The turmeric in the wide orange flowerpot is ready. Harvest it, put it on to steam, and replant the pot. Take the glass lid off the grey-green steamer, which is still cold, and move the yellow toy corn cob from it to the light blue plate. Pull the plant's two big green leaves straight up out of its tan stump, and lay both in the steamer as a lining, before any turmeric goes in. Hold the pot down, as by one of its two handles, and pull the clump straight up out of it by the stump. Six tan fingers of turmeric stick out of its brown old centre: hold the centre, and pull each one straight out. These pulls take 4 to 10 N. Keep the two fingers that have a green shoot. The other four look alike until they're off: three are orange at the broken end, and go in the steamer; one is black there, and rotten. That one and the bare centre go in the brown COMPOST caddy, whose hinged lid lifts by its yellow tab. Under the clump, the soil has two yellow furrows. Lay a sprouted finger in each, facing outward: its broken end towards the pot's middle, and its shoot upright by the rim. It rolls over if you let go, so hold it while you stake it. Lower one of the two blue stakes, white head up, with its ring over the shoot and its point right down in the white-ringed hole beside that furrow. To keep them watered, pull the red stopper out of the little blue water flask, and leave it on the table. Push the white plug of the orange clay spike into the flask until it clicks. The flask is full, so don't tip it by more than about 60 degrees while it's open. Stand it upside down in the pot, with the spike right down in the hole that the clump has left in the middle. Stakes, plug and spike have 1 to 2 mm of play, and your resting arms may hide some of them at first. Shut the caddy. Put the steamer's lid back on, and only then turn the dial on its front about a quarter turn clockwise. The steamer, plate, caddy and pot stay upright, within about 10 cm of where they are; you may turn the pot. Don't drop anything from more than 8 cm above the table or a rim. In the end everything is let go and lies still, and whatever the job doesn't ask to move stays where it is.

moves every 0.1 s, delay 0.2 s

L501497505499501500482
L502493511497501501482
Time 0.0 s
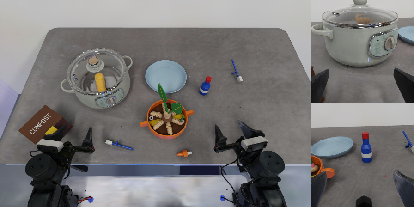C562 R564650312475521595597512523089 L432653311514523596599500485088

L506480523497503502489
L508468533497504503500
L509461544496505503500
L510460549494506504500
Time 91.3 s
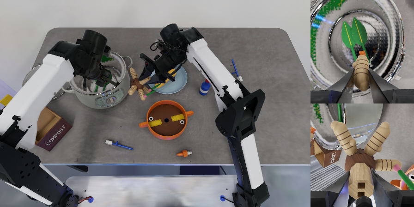C562 R488639348428568486569572491026 L448636351487589544586532460019

R502505502 L482515522493486486490
R502505502 L483517522493487487490
R502504502 L488522517494490489490
R502503502 L491526514495492490490
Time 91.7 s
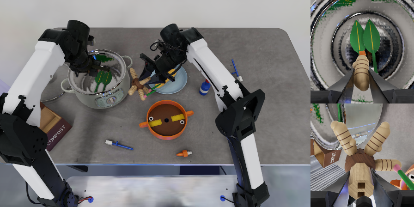C562 R488639348428568485569571490026 L439641361495593536596514477019

R501502501 L497528510497496493490
L500527508499498496490
L502524505
L502514504
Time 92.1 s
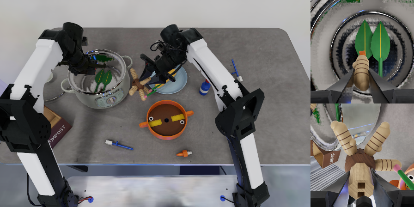C562 R488640349428568485570571490026 L434651366501595530599502489019

L502512504
L502513503
L502515502
L501513502
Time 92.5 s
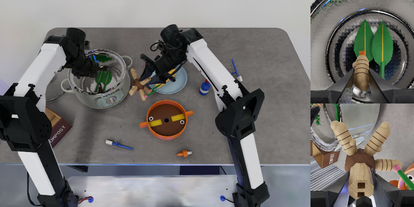C562 R488640349429569486570571490026 L435655367501595530599502490019

L501511502
L502511501
L502511501
L502511502
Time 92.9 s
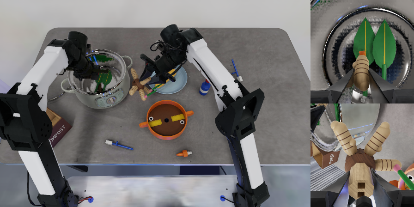C562 R488640349429569486570571490026 L435660368501595530599502490019

L502508501
L501505500
L501503500
L502503500
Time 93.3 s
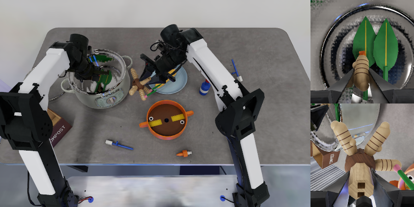C562 R488640349429569486570571490026 L435662368501595530599502490019

L501503500
L501503500
L501502500
L501502500
hold
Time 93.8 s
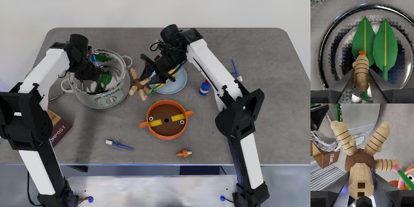C562 R488640349429569486570571490026 L435662368502595530599501490019

hold
hold
L500501500500500500518
L500500500500500500518
L500500500500500500514
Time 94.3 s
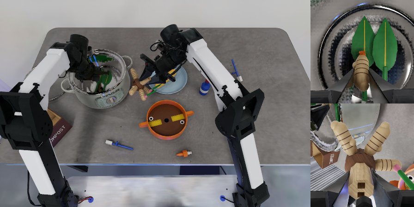C562 R488640349429569486570571490026 L435663368502595530599501489020

hold
hold
hold
hold
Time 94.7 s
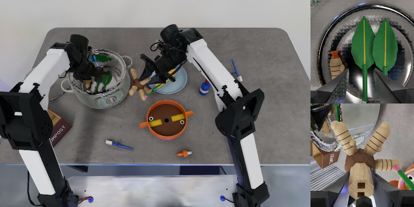C562 R488640349429569486570571490026 L435663368503595530599501489034

L500494499
L500489499
L500477497
L499467495
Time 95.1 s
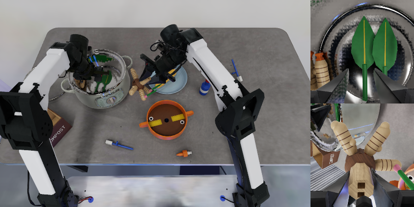C562 R488640349429569486570571490026 L435662368502595530599501489034

L502461491501503501500
L505461486502505503500
L512469480504509506500
L516477477506511508500
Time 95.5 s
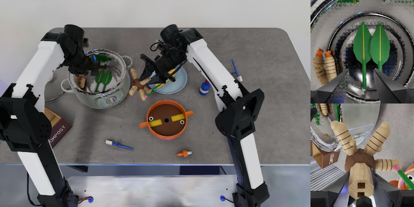C562 R488640349429569486570571490026 L435650367503595531599501487034

L518485476508513510500
L519488477510514511500
L521488477511515511500
L521487477512516511500
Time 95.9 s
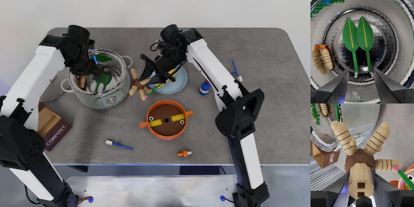C562 R488640349429569486570571490026 L441643359500593536596510475034

L521487477512516511500
L521487477513515511500
L521488476513515511500
L521487476512515511500
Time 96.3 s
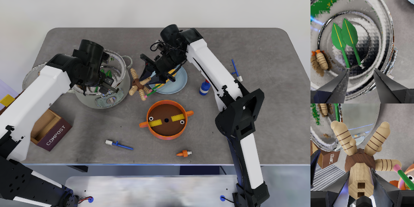C562 R488640349429569486570571490026 L451640347496587549585529455034

L521487477512515511500
L521488477512515511500
L521488478512514511500
L522488480512514510500
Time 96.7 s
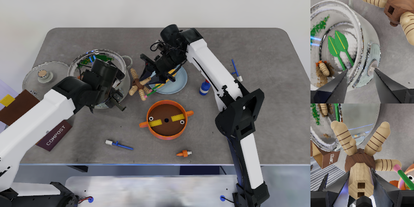C562 R488640349429569486570571490026 L461637337497579561568547443034

L523492488512512509500
L524495495511511508500
L522499506509508505500
L518502513507505503500
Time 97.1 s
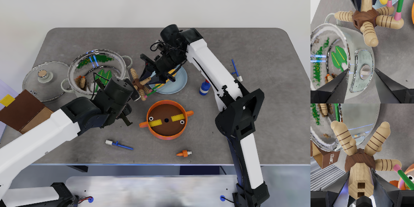C562 R488640349429569486570571490026 L469635330499571570551560439035

L514502514506503501500
L510502512504501500500
L506501510
L504501509
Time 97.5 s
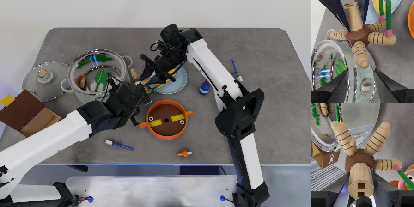C562 R488640349429569486570571490026 L477637334502566575541568440035

L503498509
L503498509
L503499508
L504499507
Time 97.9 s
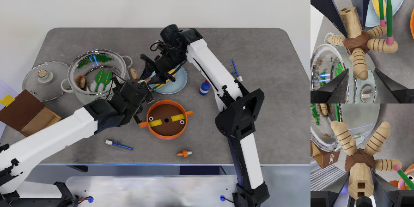C562 R488640349429569486570571490026 L478639337501565576541569440035

L504498506
L503497504
L501496503
L501496502
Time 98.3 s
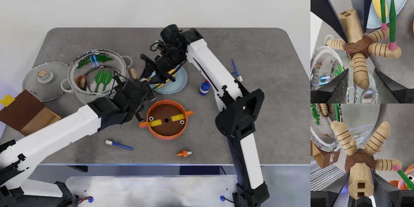C562 R488640349429569486570571490026 L479640339501565576541569440035

L501496501
L501496501
L501496501
L501497501
L500497500
L500498500
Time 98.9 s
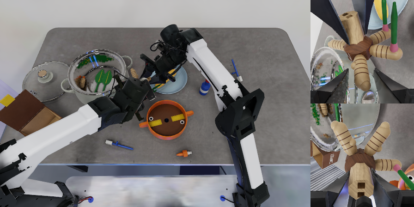C562 R488640349429569486570571490026 L480640339501565576541569441035

hold
hold
hold
L500500500500501500465
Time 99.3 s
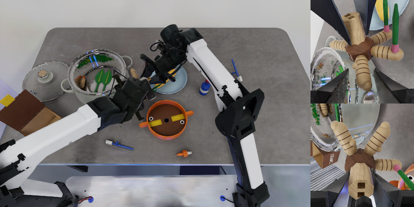C562 R488640349429569486570571490026 L480639339502564577542569441035

L500500500500501501465
L500501500500501500479
L500501499500501501482
L501501499500501501482
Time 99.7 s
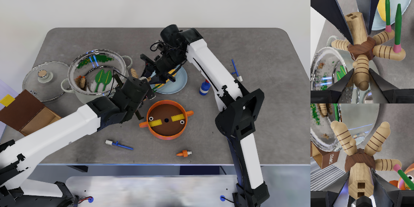C562 R488641349429569486570570489026 L479639340501564577542569442019

L500501499500501500482
L499500498499500501490
L499498496
L496495492498498503490
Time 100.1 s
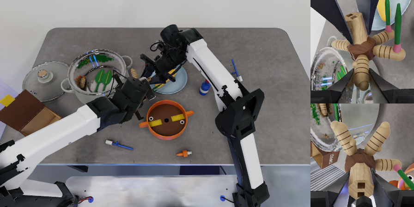C562 R488641349429569486570570489026 L479639340502564577542570442019

L494492488497498504490
R502501503 L492488485497497505490
R504503506502501497490 L490485483496497506490
R506507509503502496490 L490484481496497506490
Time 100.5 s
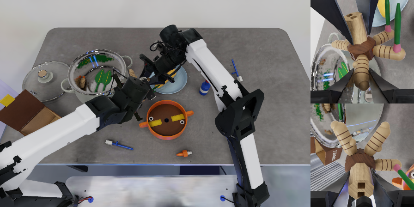C562 R487639347427566483568572489026 L478637337498565576540570441019

R505506505 L489484482497496506490
R497500495498499502490 L487484484498495507490
R495497493498498502490 L487482485498494507490
R496496495498498502490 L488483487499495506490
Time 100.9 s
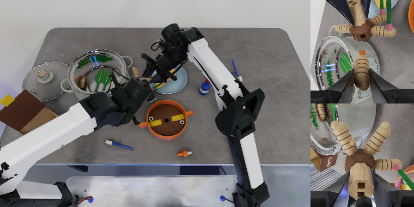C562 R489641350430570488571569490026 L476631331493569572537569438019

R498496496 L489486489499495506490
R499500497 L491491492500496505490
L493493495500497504490
L494496498501498502490
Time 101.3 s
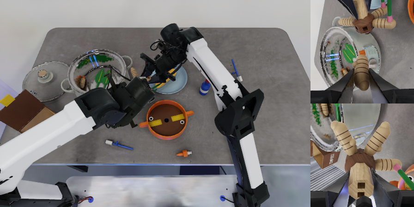C562 R488640349429569486570571490026 L474625326486570570536569437019

L496497500
L496497501
L497497501
L497497501
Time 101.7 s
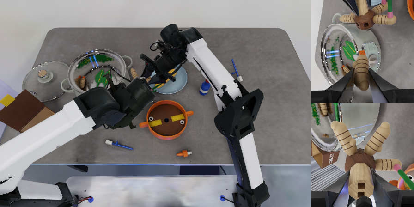C562 R488640349429569485570570490026 L473624325485571569535569437019

L497497501
L498498501
L498499501
hold
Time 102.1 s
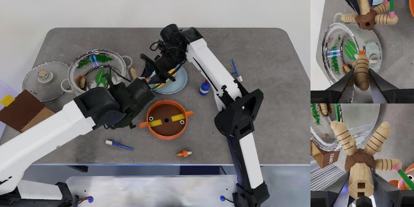C562 R488640349429569485570570490026 L473624325484570570535570438019

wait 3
R500500501507494501490 L498502503498498499490
R500500500515487503490 L496503506497497498490
R500500500526475505490 L493507511494495495490
R500499501535467506490 L490510515492494493490
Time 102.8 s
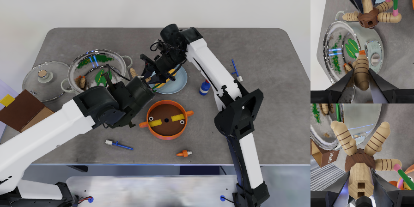C562 R488640349429569485570571496026 L471623326482570569536570439019

R500498501540463507490 L487514521490492491490
R500500500540462507490 L486515524489491489490
R500499500541461507490 L486516525488490488490
R500498501541461507490 L486516525488490487490
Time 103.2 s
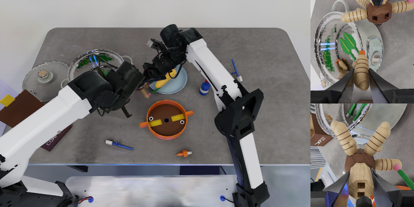C562 R488641349429569485554567550026 L466627333481578560549561437019

R500498501541461507490 L486517525489490487490
R500499500541461507490 L486516524490489486490
R501500500540461507490 L487516524490489486490
R500500500540462507490 L486516525490489485490
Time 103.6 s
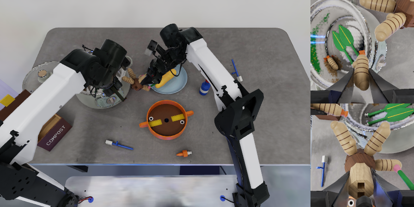C562 R488640349429569485512534593026 L458632343486587547567544440019

R500499500533469506490 L486516525491489485490
R500499500527475504490 L487516524492489484490
R501498501516486503490 L488516524492489484490
R502499502507495502490 L488517524493489484490
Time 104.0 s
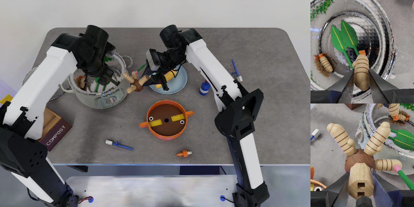C562 R488640348430569484469490595026 L451638354495593536582525449019

R502499503 L491521520494491487490
R502499503 L495524516495493489490
R502498502 L500526512497496492490
R501498502 L503525509499498495490
